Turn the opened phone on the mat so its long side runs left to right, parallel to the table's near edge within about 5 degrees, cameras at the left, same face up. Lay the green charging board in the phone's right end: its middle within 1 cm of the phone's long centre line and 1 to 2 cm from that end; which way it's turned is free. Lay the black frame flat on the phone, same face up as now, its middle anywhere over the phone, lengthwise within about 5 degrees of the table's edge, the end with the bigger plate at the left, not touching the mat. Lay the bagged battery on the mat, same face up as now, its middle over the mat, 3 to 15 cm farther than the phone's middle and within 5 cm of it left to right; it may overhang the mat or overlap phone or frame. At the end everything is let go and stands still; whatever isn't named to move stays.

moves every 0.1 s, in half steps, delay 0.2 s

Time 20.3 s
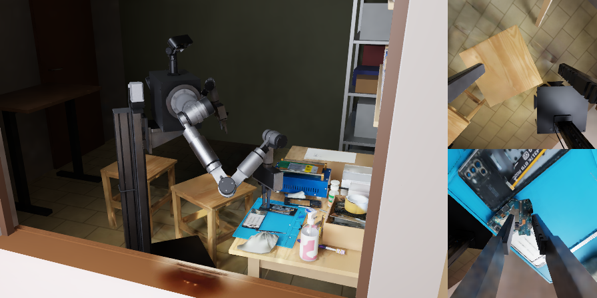C520 R543715656500600501546501411022e501676618 L499698869525597507530499405092e444680858 E455548

R455498437501558502490
R456496439500560500490
R461498445498552501490
R464500453498544501490
R475504465500534500490e455492484
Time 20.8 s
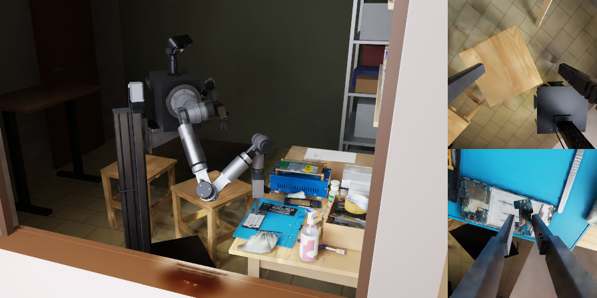C520 R532714639500600500492500400022e485676611 L500698869525597507530499405092e444680858 E455548

R482510475500526500490e460492486
R489518485500514500490
R492524493501506502490
R496516497
R497504499
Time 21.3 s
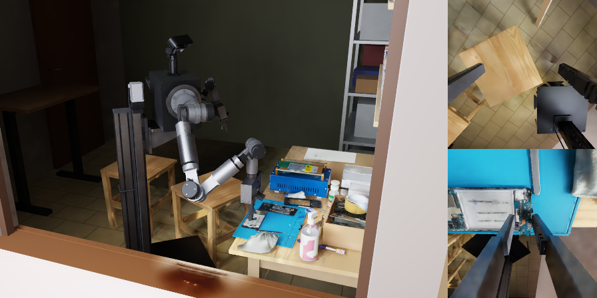C520 R527716632500600500468500405022e474676608 L500698869525597507530499405092e444680858 E455548

hold
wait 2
R502510504
R503520505
R501520506
R500518504
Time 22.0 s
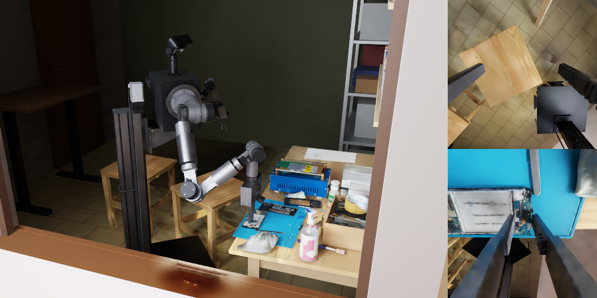C520 R527719632500600500467500406022e472676609 L500698869525597507530499405092e444680858 E455548

R501514502
R500512500
R500506500500500500515
R498502501500500500515
R498500501500500500509
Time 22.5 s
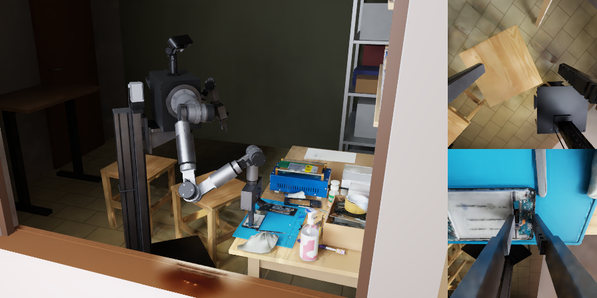C520 R527723632500600500467500406025e470677610 L500698869525597507530499405092e444680858 E455548

hold
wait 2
R500482500
R500466500
R511450508
R521440517
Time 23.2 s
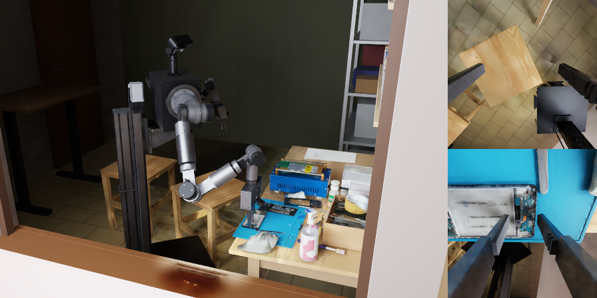C520 R526722633499600500468500405036e472677610 L500698869525597507530499405092e444680858 E455548

R549456538500496500500
R570476558500494500500
R587484571499494498500
R596486580499492498500
R600486585500492500500
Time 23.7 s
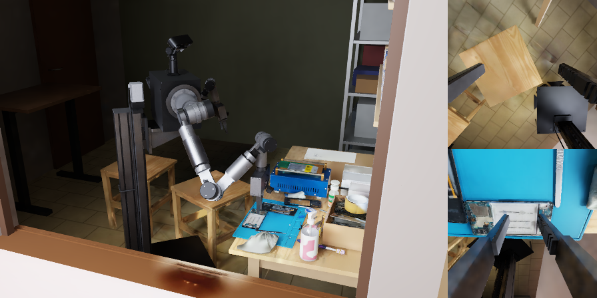C520 R538712642499600500470500405036e493677616 L500698868525597507530499405092e444680858 E455548

R599486586500494500500e600476565
R598484584501492497500e588470564
R597486582501492497500
R586488574500494500500
R577490568500494500500
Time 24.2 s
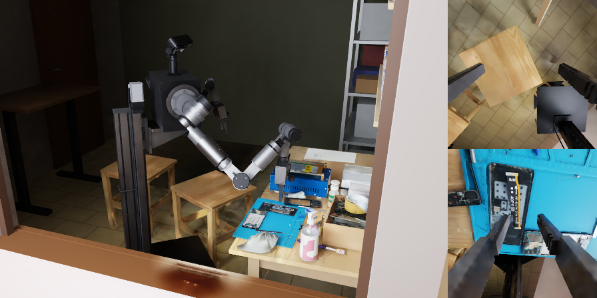C520 R563709664499600500476500403036e518673633 L500698869525597507530499405092e444680858 E455548

R558502552
R543512539
R524520522500498500500
R511522510
R504514503
